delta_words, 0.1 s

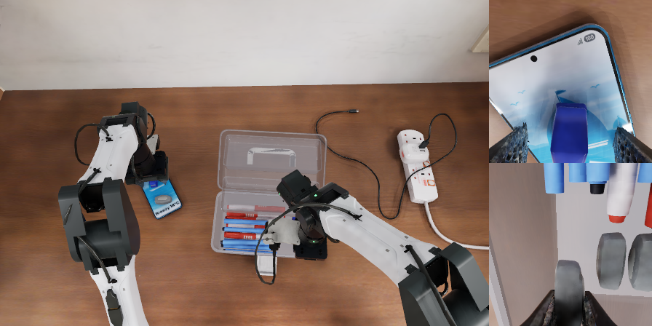R 127 830 194, -1 100 -7, 8 8 99, 15. L -257 855 380, 1 100 -4, 99 -1 11, 56. Camera 878, -2 89 45, 100 2 0

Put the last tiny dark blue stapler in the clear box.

R right 6 down 1 away 4 tipright 1 close 15 L up 3 away 1 tipleft 1 open 1
